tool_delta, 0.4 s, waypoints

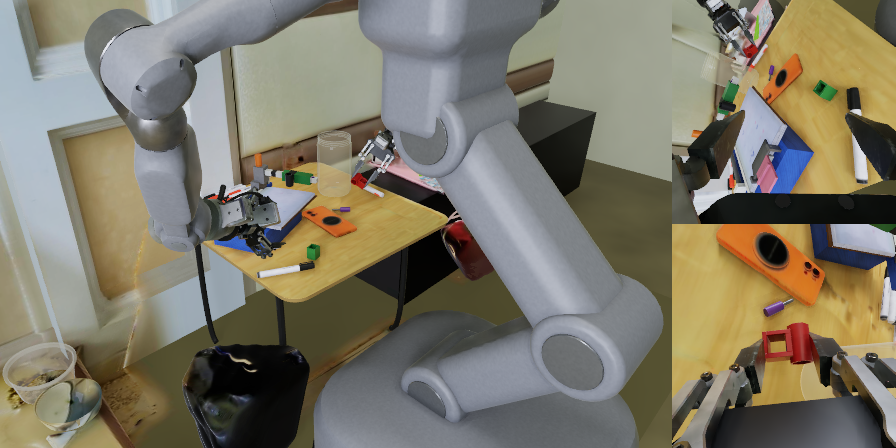R 68 633 1424, -57 79 -24, -81 -49 32, 42. L -124 572 1053, 48 43 77, 23 78 -58, 88. Camera 713, 0 48 88, 100 0 0

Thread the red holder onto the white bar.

R538514506493491466458 L500500500500500500501
